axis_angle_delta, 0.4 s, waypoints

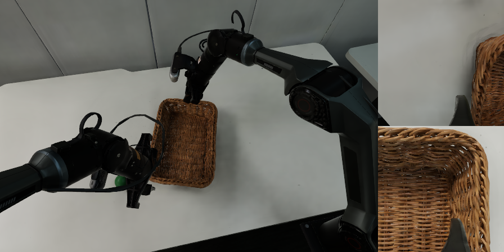R 470 -47 122, 18 35 -92, 95 -32 6, 54. L 213 98 126, 11 -23 -97, 93 -32 18, 54. Camera 2 44 663, 53 -10 -84, -19 -98 0

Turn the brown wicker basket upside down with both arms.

right position: 1.2 3.1 -5.2; rotation: -0.72 0.29 0.63 4.3; gripper: 5.3
left position: 0.2 -1.7 -4.6; rotation: -0.88 0.43 0.20 7.4; gripper: 5.3
